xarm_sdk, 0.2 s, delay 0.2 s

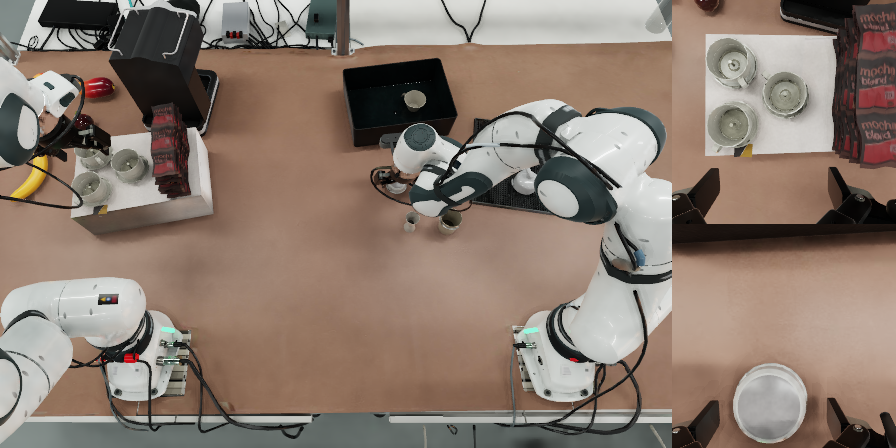R 452 -156 13, 21 1 -98, 10 -99 1, 89. L 348 588 345, 17 3 -98, 16 -99 0, 90. Camera -191 18 1187, 40 1 -92, 0 -100 -1
right.set_servo_cartesian([452.5, -155.5, 13.5, 179.6, -12.0, 6.0])
right.set_gripper_position(847)
left.set_servo_cartesian([348.0, 588.1, 344.8, 179.9, -10.1, 9.2])
left.set_gripper_position(849)

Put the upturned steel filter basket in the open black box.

right.set_servo_cartesian([455.0, -153.8, 12.3, 180.1, -12.6, 5.4])
right.set_gripper_position(850)
left.set_servo_cartesian([347.7, 588.0, 344.9, 179.9, -10.1, 9.2])
left.set_gripper_position(850)
